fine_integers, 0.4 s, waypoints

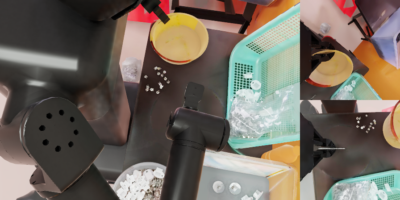R 253 -60 34, 0 20 -98, 99 -14 -2, 3. L 150 330 72, 53 0 -85, 54 -77 34, 7. Camera 178 -295 990, -4 32 -95, 99 13 0
25269,-6007,3439,-22494,-19586,-2068,316,15020,32953,7194,26865,9619,7778,655

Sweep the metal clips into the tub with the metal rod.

24368,-3582,3382,-22870,-18219,-1472,0,4207,30743,7196,26916,9641,7590,0
